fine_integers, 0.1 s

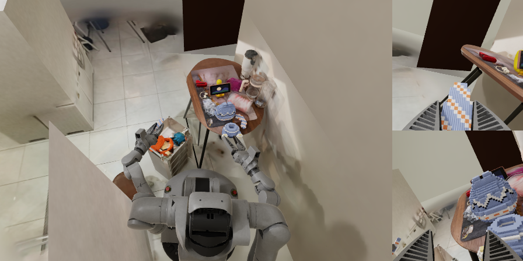R 471 -139 121, 87 45 -18, 33 -82 -46, 70. L 594 299 29, 91 -31 -26, -22 -92 33, 41. Camera -135 48 1194, 52 1 -86, 5 -100 2
47101,-13882,12149,-20408,114,-15066,7004,59369,29938,2893,22126,216,16018,4104

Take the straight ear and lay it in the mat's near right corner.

48850,-11220,12411,-19526,811,-13816,6972,60294,28088,5444,20845,1720,15897,0
